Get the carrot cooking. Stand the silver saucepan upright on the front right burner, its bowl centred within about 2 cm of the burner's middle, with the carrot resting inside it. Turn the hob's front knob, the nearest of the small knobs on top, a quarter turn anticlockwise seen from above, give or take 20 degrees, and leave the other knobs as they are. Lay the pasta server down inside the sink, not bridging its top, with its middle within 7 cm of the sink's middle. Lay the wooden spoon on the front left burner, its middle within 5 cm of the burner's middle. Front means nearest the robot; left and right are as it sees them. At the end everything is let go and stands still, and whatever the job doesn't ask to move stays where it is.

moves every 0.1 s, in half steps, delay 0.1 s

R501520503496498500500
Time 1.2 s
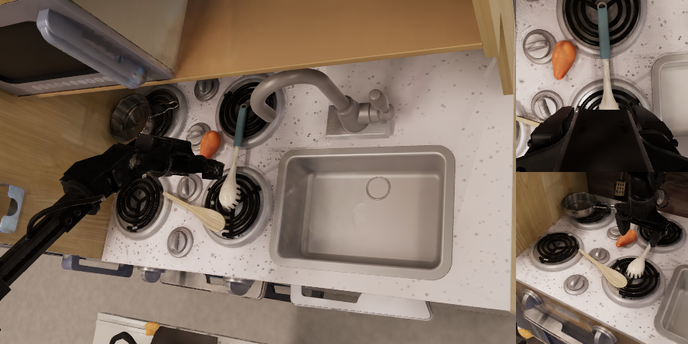C557 R393653305503598520402498521056

R500540506494496500500
R506550524480492501474
R511548537466488504474
R510540534471490502485
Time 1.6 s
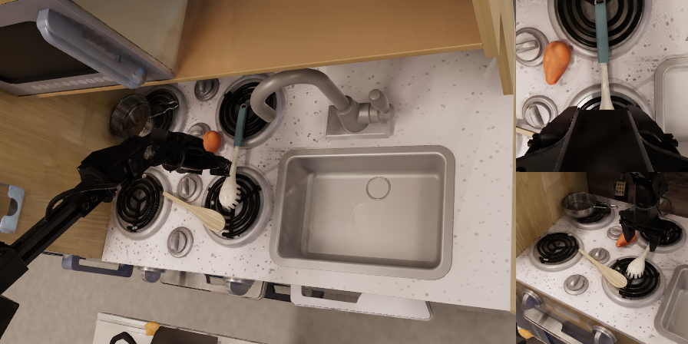C557 R395660309501600509402499519032

R506534522483492500500
R499518508491496501500
R497506503
R496500499
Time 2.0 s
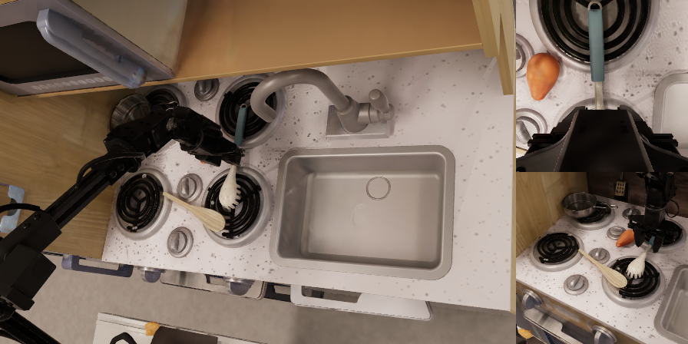C557 R397664312500600502402500518031

R496500499
R494500498
R496500499
hold
R496514500
R493530502
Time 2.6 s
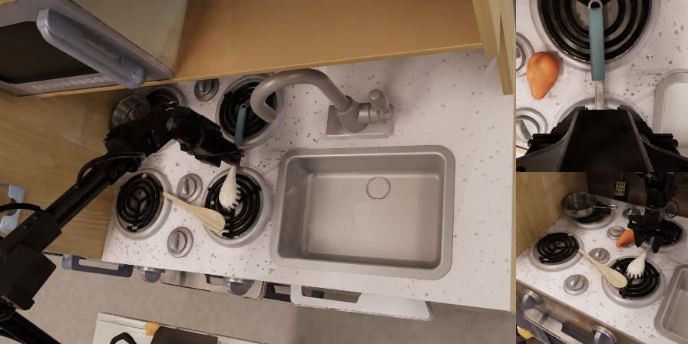C557 R397665312500600501402500517031

R496534500502498501500
R497530501
R500520500
R499516497
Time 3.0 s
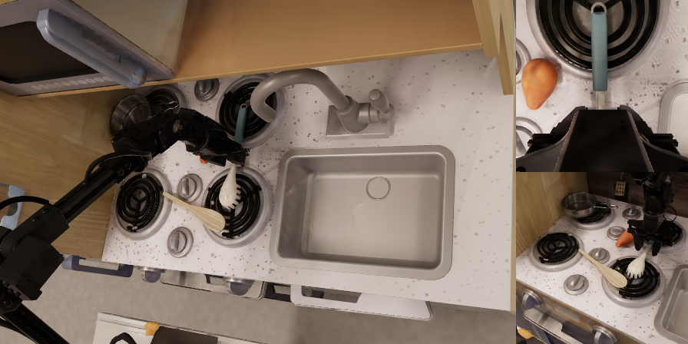C557 R397669313501600503401501516031

R499512497500500500469
R499506497500502500469
R499504497500500500483
R499504497500500500492
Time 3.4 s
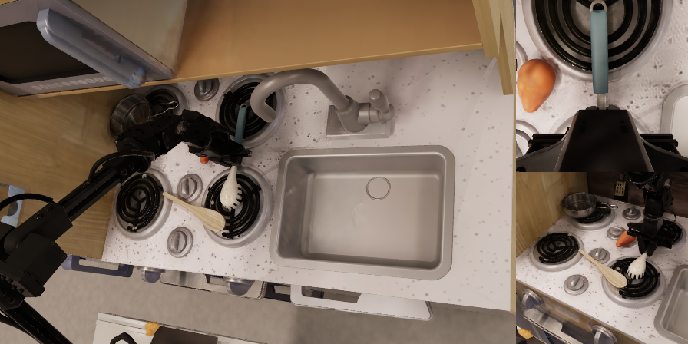C557 R397670313501600503401501516010

R499504497500502500492
R498504499500502500492
R498476499
R500450500
R502444501
R502444505
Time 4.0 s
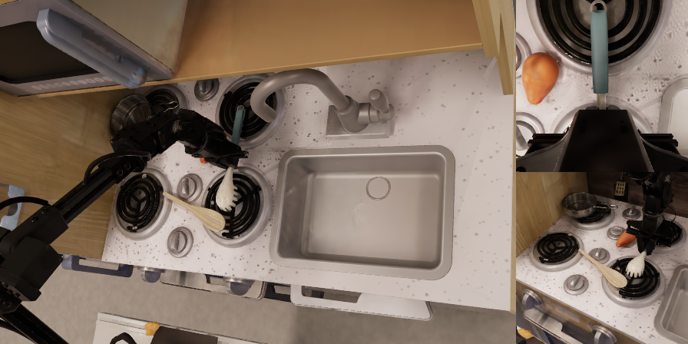C557 R396666312500600500401500516010

R503466503
R504480506
R505490504
R503492503
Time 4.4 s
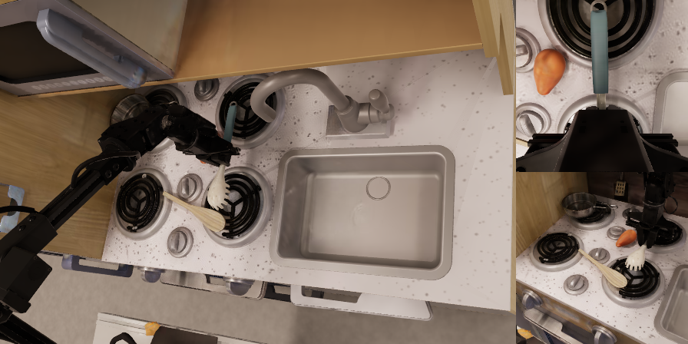C557 R396662312500600501401500515010

R503492503
R503492503
R504492501
R502496501
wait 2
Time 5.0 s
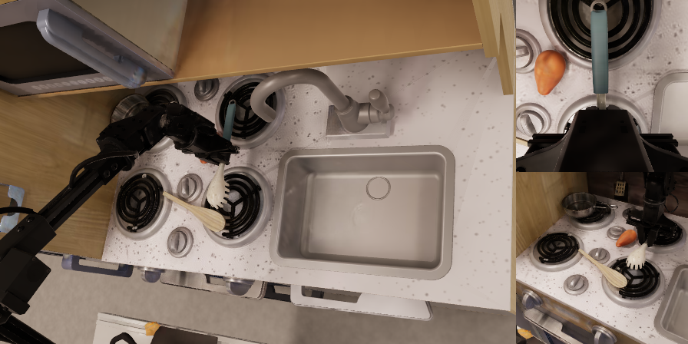C557 R396662312500600501401500515010

hold
R521494491500514500492
R540488479502528501492
R577490462502556501492
R610498445502582501492
R626514436500592500492
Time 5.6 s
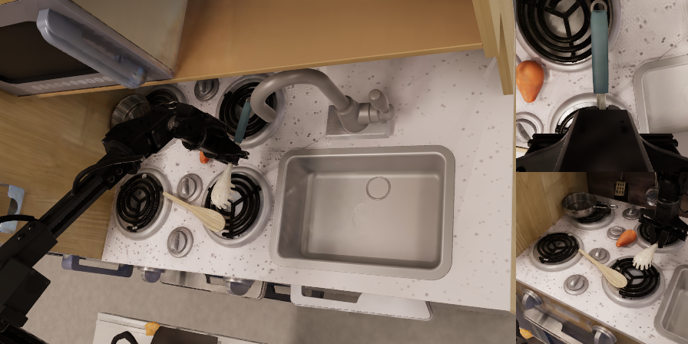C557 R408659308502600503411500546010

R628528432499592502492
R622548436502584501492
R616570436499578502492
R597590446499562502492
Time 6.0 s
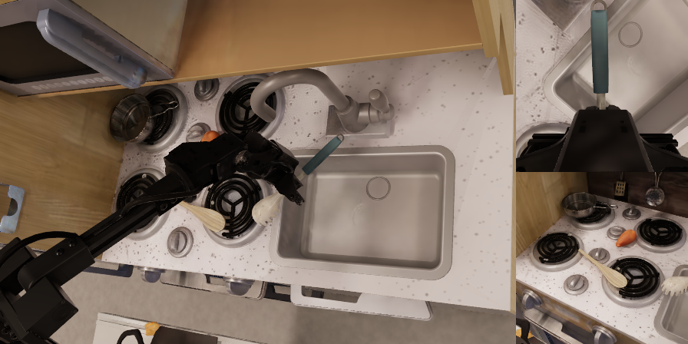C557 R430666295503600501450500587010

R580606454499546502492
R547600469499526504492
R523588479499514504492
R508562490499508502492
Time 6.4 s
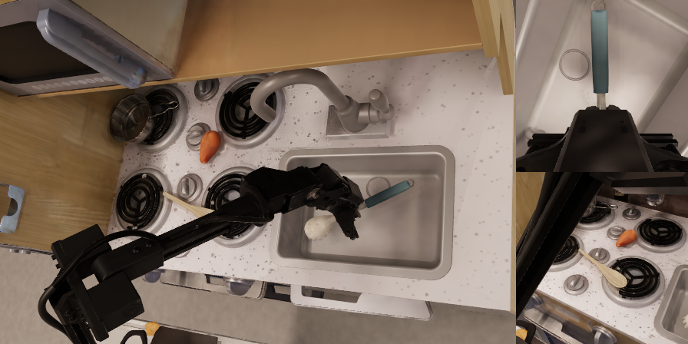C557 R442683289503600500469501595010

R501544496
R501528498
R503522499
R500514500502504501516
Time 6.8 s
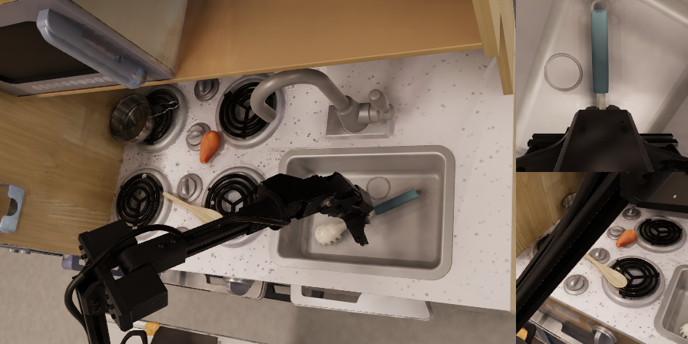C557 R442689288503600500469501595010

R500508500502504501516
R500506500502502501512
R501506498
R501506498
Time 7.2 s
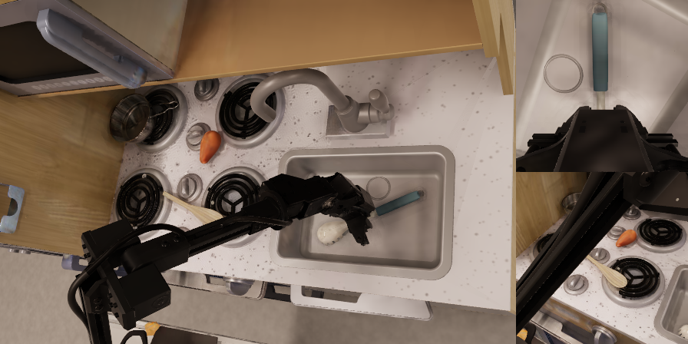C557 R442689289503600500470500595024

R501506498
R501506498
R498504499
hold
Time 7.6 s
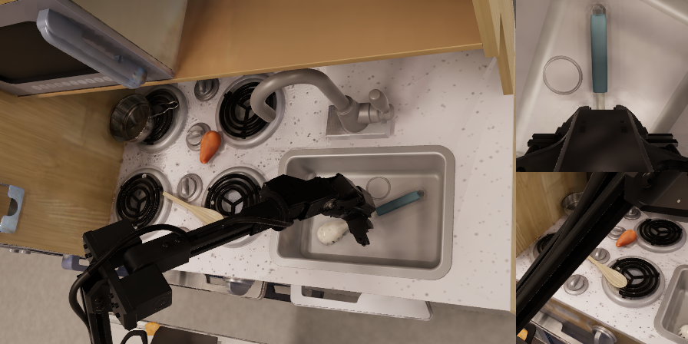C557 R442690289503600501470500596024

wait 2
R496478499
R493456495500498500500
R467426485500486500500
R441404475500474500500
R412410467500460500500
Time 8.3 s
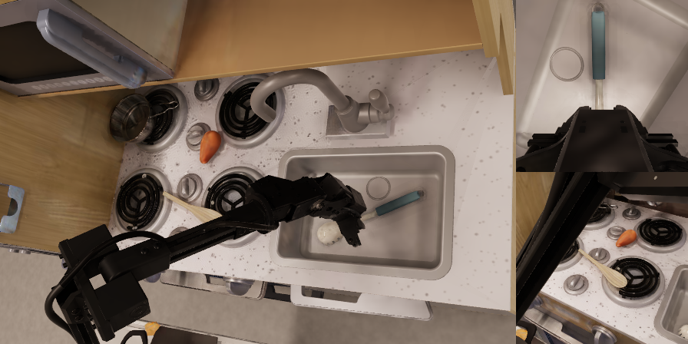C557 R438679285503600501465500594024

R397422468501450498500
R377442473499442497500
R373454480501438496500
R368468486501434498500
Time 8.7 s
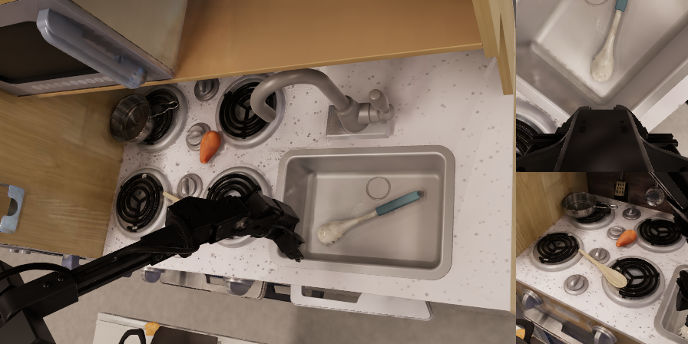C557 R416668279502600501434500575024

R366476490501432498500
R363486499503430499500
R361492503503430499500
R366504514501434498500
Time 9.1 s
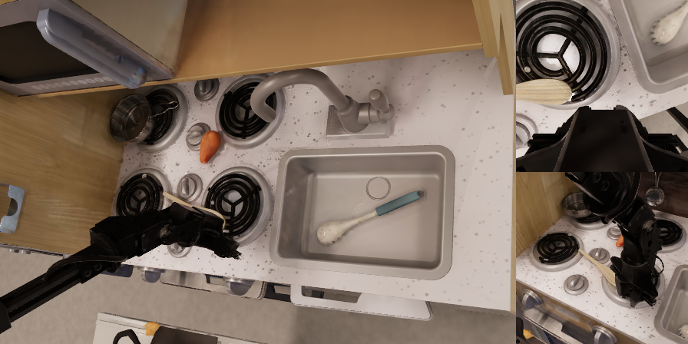C557 R390665278501600502409500541024

R369512517500440500500
R395520516500454500500
R419524513498468499500
R450524508496482499500
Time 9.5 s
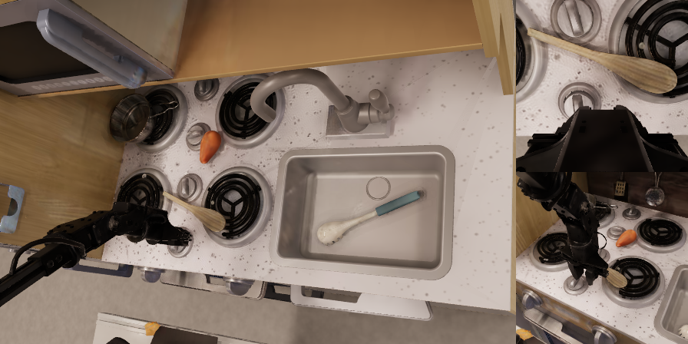C557 R370668282500600503401500512024

R468522505498488499500
R485518505500494500500
R490514503
R495506502500498500476
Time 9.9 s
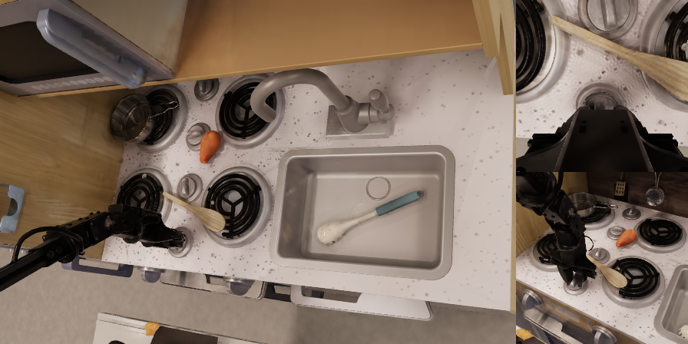C557 R367672282500600502400500507024

R497502503500498500476
R499500504501496498489
R499500502501498498490
R497500503500498500490
R497500501500498500490
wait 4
R499500502500480500490
R500500500500462500490
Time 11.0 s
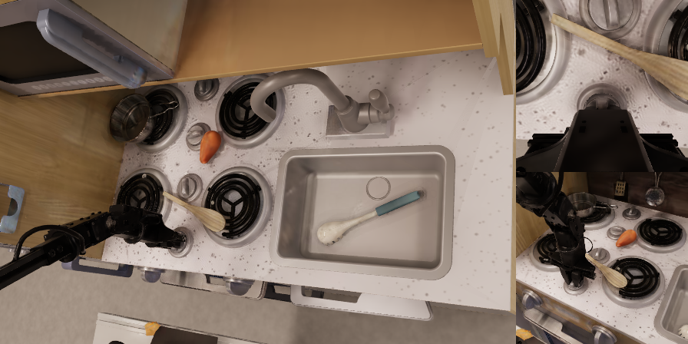C557 R366672282500600502400500504011

R498500499500434500490
R499500497498414499490
R500500500500408500490
R498500499500406500490
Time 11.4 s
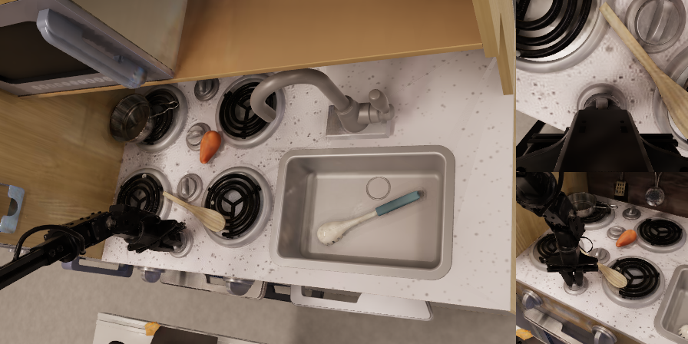C557 R367672283499600502415500448011

R499500497500406500490
R499500497501404498490
R499500497498416499490
R499500497500424500490
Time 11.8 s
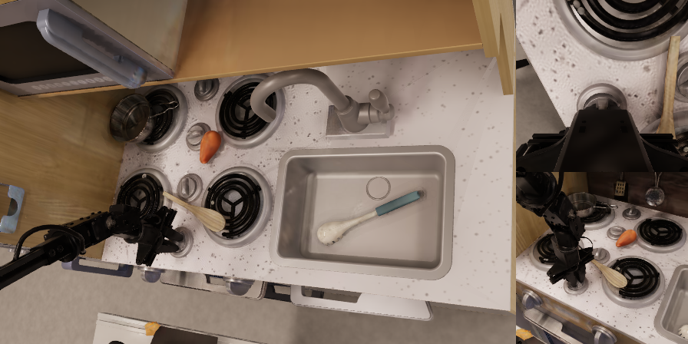C557 R367672283499600501465501406011

R498500495500448500490
R497500497500468500490
R499500497500482500514
R499498497500494500514
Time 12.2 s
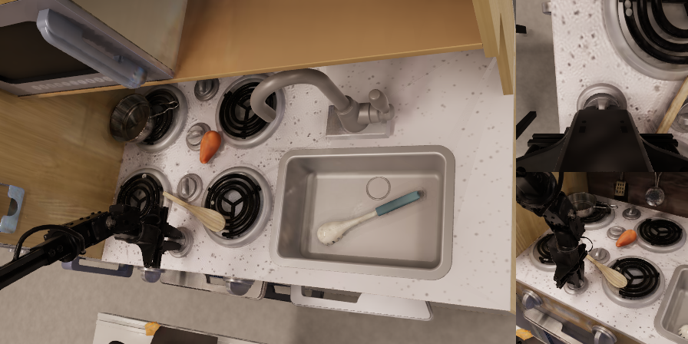C557 R366672284499600501492501400013

R497500497500498500511
hold
R501500496
R501500496
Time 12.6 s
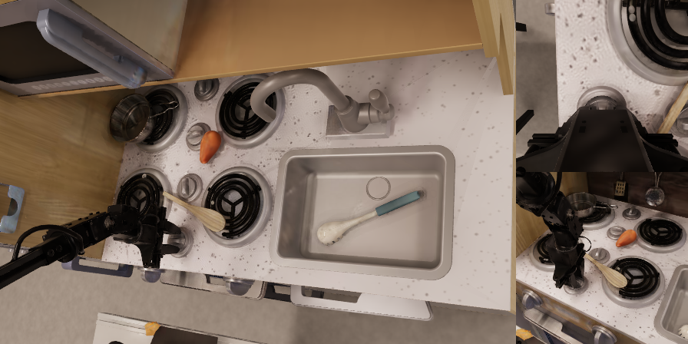C557 R366672284499600501493501400023

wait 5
R503480503500504500500
R506460507500506500500
R521450528500528500500
R534444556503550499500
R545474565503558499514
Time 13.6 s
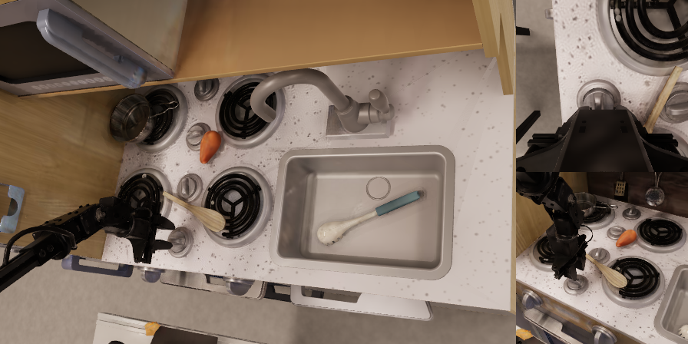C557 R368664288499600500478500403023

R547504561502556501514
R534526535499536502508
R518532514497518501500
R509520504498508499500
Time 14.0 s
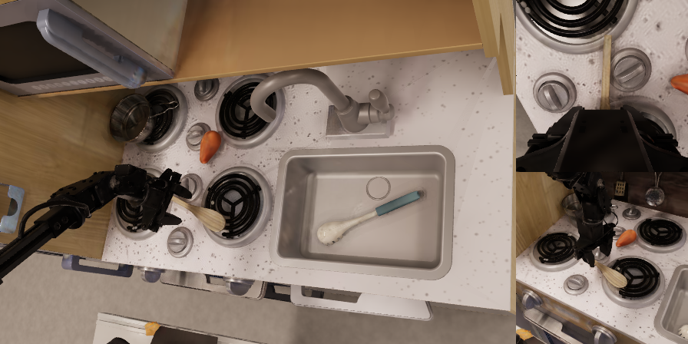C557 R375666296499600502455502411037

R504508501
hold
hold
R503512499
R503526497497502501500
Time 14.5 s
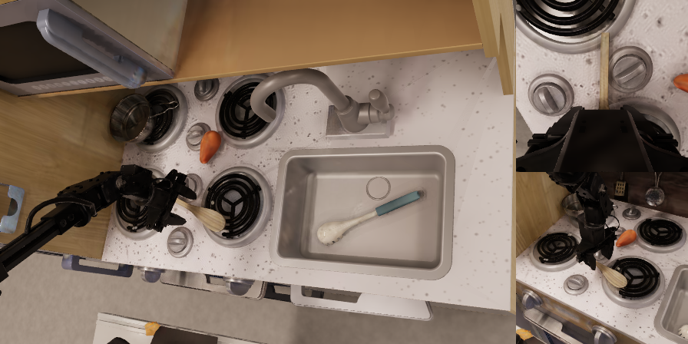C557 R375667296500600502454502411037

R502528494
R503526493
R501518496
R501514496
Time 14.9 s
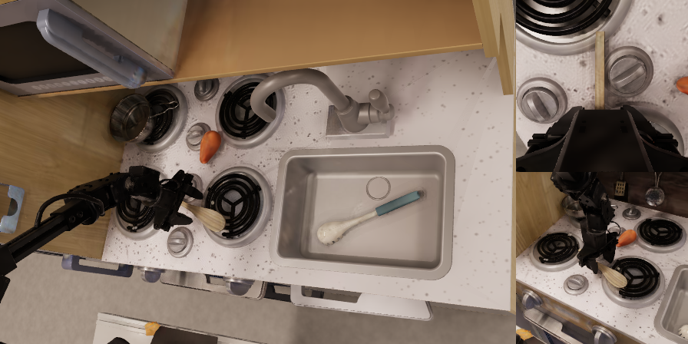C557 R375671297500600502454502411037

R501508498500500500463
R501506496497500501463
R501504496497500501478
R501502496498500499485
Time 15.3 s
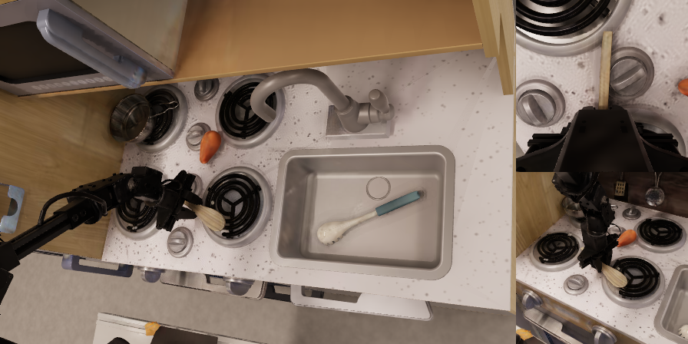C557 R375672297500600503454502411016

R501502496498500499485
R501502496497500501485
R501474498
R502450501
R503444503
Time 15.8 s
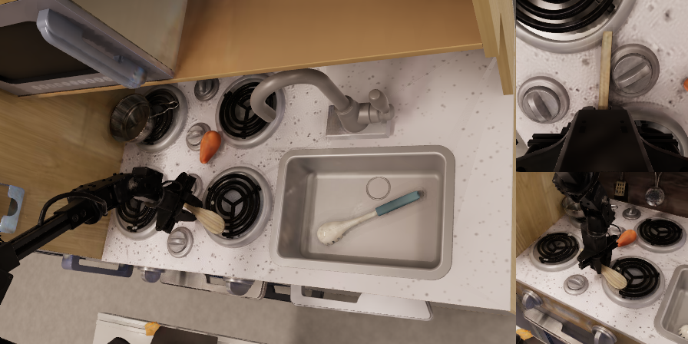C557 R375670295499600498454498411016

R502446507505500498490
R502468507
R500484504
R499494502
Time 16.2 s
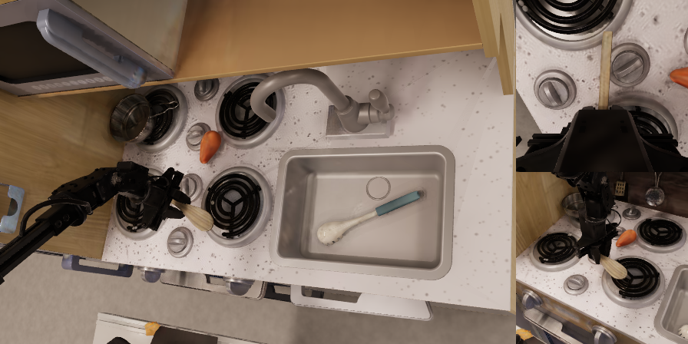C557 R375664295499600500453499412016

R499494502
R501494503
R501494503
R499496502
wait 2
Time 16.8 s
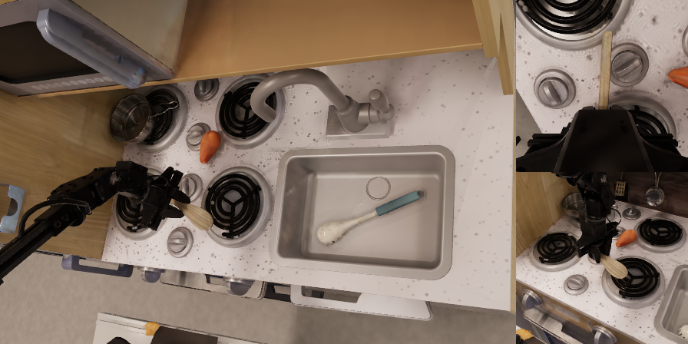C557 R376663296499600500454500411016

hold
R474500507
R450502512500498500490
R407508523502490501490
R377516529500486500490
R383526523498486499490
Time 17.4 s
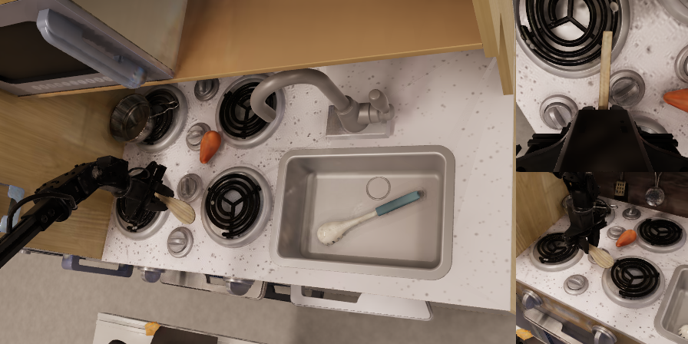C557 R362663301499600503453502412016

R406532515498486499490
R439532506497492501490
R464530505
R482526502
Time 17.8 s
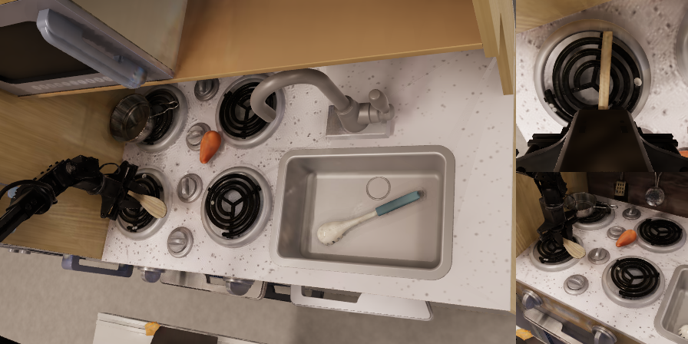C557 R349668303499600502458501409016

R491522501
R496514500500500500515
R496508499500500500515
R496506500500500500512
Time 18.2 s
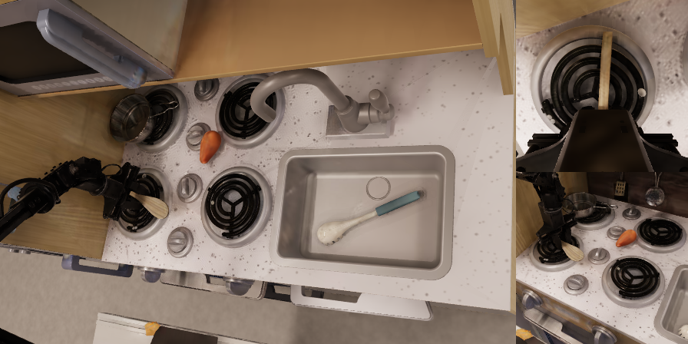C557 R348670303499600501458501409029

R497506501
R498506499
R496506499
hold
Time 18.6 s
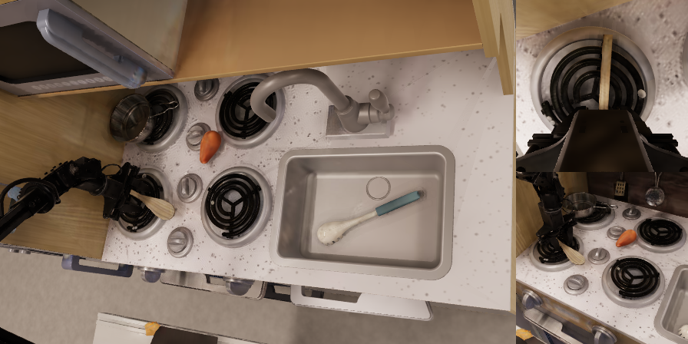C557 R348670304499600502458501409030

hold
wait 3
R497474507501500503500
R496448516504500506500
R479432563517502528500
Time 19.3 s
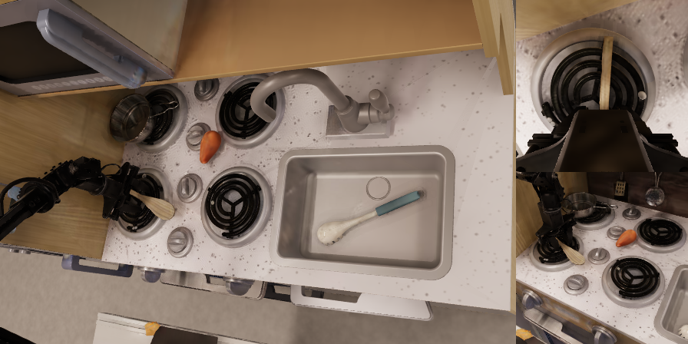C557 R347668304499600501458501409030

R463428606528506548500
R467454620530508550500
R475484617527508547500
R487512583516506530500
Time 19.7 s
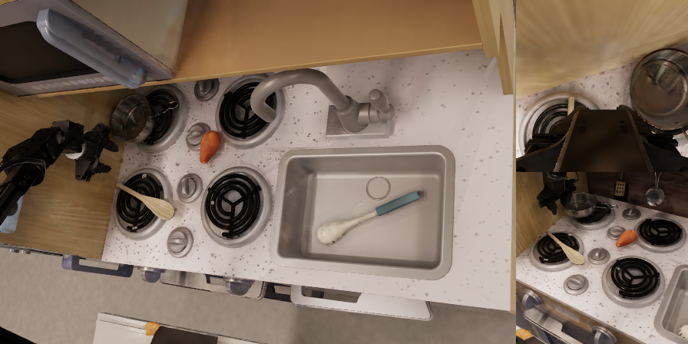C557 R337657325464591521455503411030

R495522550507504514500
R500514522
R503504510
R505498504
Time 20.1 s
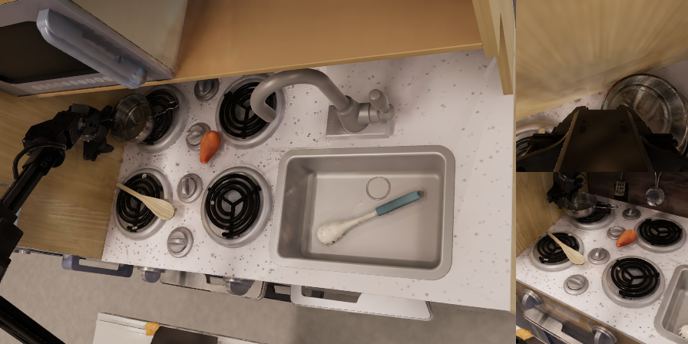C557 R336660331460588524453503412030

R505496504
R506498502
R506498502
R503498503
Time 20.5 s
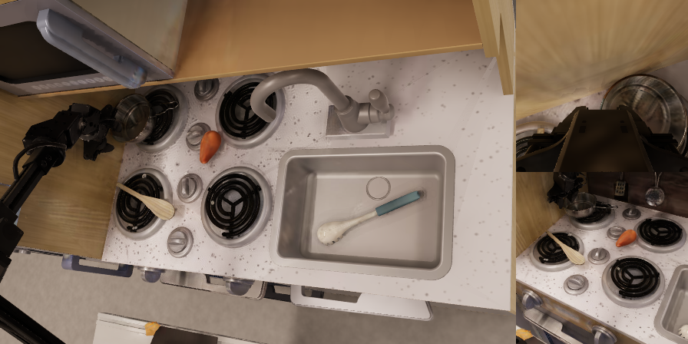C557 R337660331460588525454503411030

hold
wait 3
R500518496
R497534492501498496500
R497540492
